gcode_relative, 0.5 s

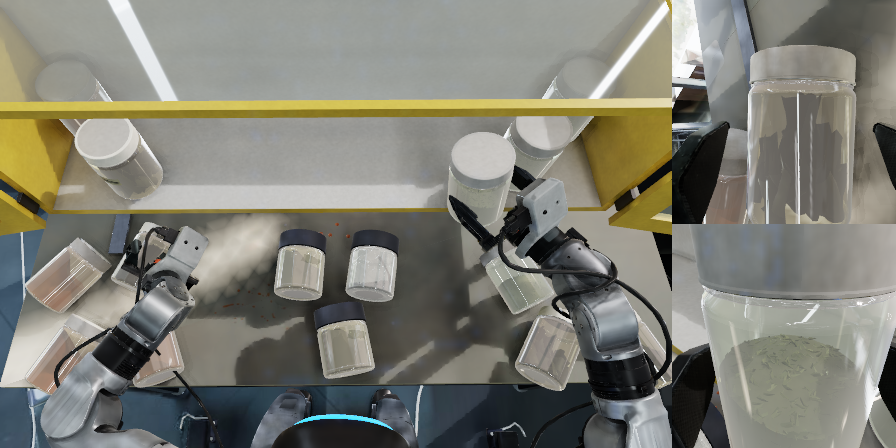R 399 -167 278, 78 61 -12, 62 -78 9, 79. L 341 337 73, 63 47 -62, -19 -68 -71, 82. Camera 90 7 805, 41 3 -91, 6 -100 0

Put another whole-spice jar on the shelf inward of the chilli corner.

T1 G91 G1 X32.5 Y19.3 Z-15.3 A7.3 B-2.6 C-2.7 S50.2
T2 G91 G1 X6.9 Y13.3 Z-15.8 A0.1 B0.2 C0.0 S82.0
